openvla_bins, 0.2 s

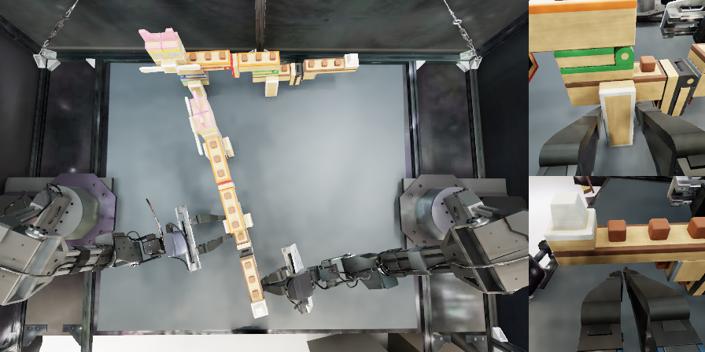R -9 260 757, -91 29 29, -27 -96 10, 0. L -94 123 775, 94 -25 22, 27 96 -10, 31. Camera 850, 2 -11 -99

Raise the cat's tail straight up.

123 130 129 128 128 128 0 128 128 128 128 129 128 0
